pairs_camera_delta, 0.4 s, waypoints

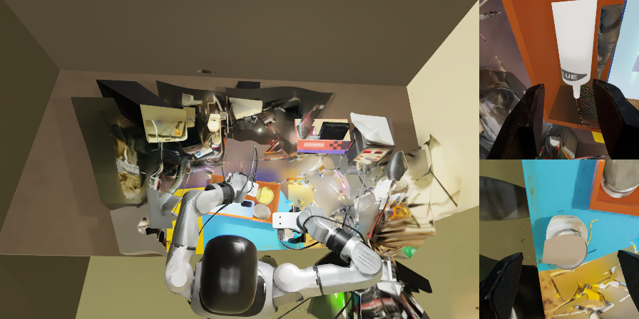R 163 227 990, -26 38 89, 4 -91 41, 75. L -41 93 1108, -19 12 97, -24 96 -16, 35. Camera 1113, 0 -40 -92

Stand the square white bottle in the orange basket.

R: position x=+0 y=+1 z=+3 rotation rx=-0.1 ry=+0.1 rz=+0.2 grip=+1 | L: position x=-2 y=-3 z=-21 rotation rx=+0.0 ry=+0.1 rz=-0.2 grip=+1
